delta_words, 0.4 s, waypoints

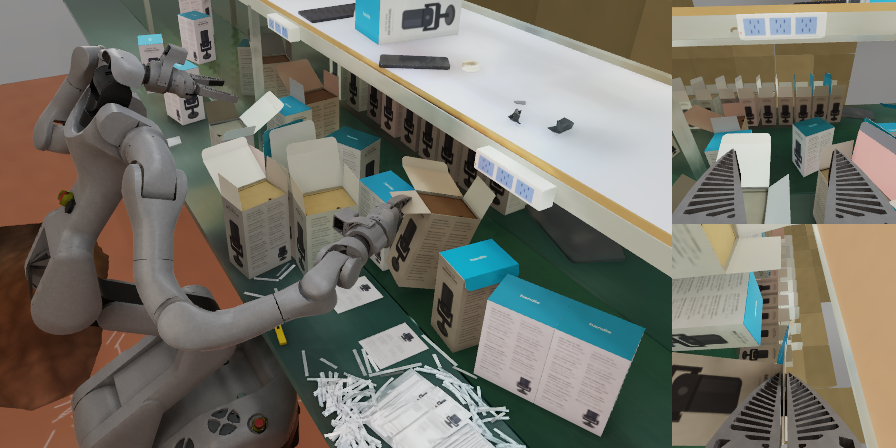R 173 781 1244, 52 6 85, 9 -100 2, 4. L -322 670 1679, 83 37 42, 44 3 -90, 119. Base. Camera 1078, 0 56 83, 100 0 0

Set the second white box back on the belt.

R right 48 down 8 near 11 close 4 L right 0 B500500500
